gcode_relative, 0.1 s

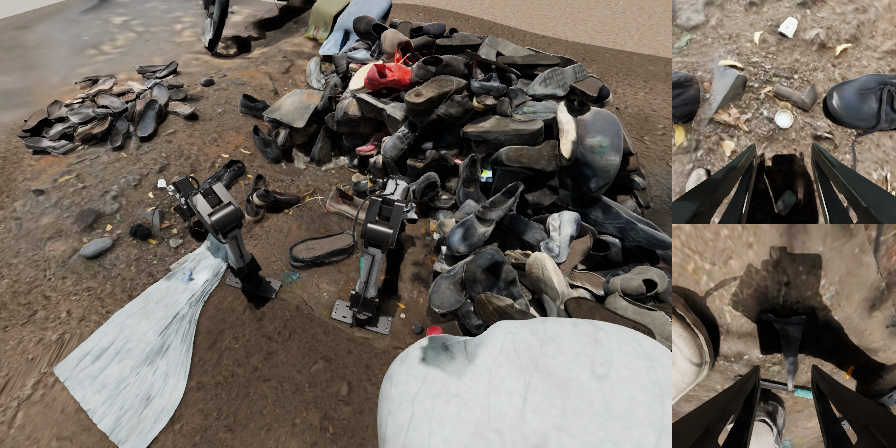R 326 -225 73, -5 -4 -100, -78 -62 7, 53. L 179 565 102, 28 68 -68, 93 -37 2, 58. Camera -414 -250 1008, 60 20 -78, 31 -95 0

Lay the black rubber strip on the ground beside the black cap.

T1 G91 G1 X0.0 Y0.0 Z0.0 A0.0 B0.0 C0.0 S54.6
T2 G91 G1 X0.0 Y0.0 Z0.0 A0.0 B0.0 C0.0 S58.1
